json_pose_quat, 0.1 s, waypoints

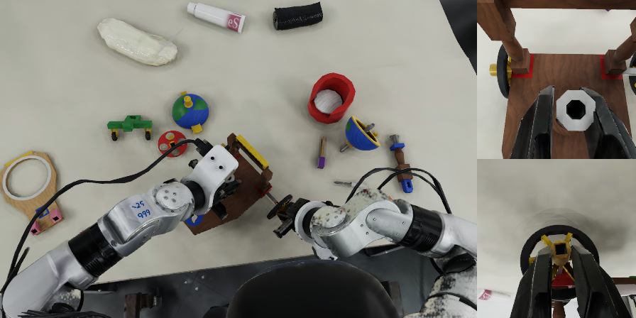R 234 -55 51, 40 29 -87, -56 83 1, 14. L 297 32 88, 43 -63 -65, -82 -57 1, 20. Camera 94 49 686, 37 -5 -93, -13 -99 0
{"right": {"position": [0.234, -0.055, 0.051], "rotation": [0.244, -0.283, 0.924, 0.082], "gripper": 0.014}, "left": {"position": [0.297, 0.032, 0.088], "rotation": [0.198, 0.804, -0.420, 0.371], "gripper": 0.020}}

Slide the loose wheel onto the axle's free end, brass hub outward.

{"right": {"position": [0.242, -0.050, 0.051], "rotation": [0.240, -0.288, 0.924, 0.079], "gripper": 0.000}, "left": {"position": [0.298, 0.032, 0.087], "rotation": [0.197, 0.804, -0.421, 0.372], "gripper": 0.000}}
